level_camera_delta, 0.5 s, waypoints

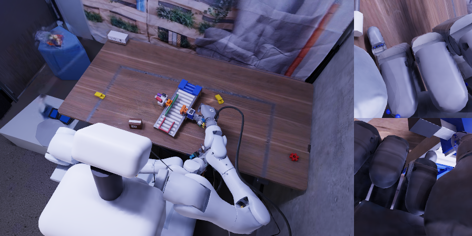R 107 1103 686, -32 88 34, -53 13 -84, 25, tips -49 -147 238, -45 -179 238, -19 -136 143, 4 -133 146, 21 -137 140. L 143 1206 531, -35 43 83, 92 -1 39, 25, tips -80 149 215, -80 184 216, -35 142 113, -14 142 110, 7 145 107. Camera 1221, 0 86 51, 100 0 0

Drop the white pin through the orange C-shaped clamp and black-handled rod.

R500500500499499499502t500499500i500501500m500500500 L500506499500500500475t504508497i504491498m500500500
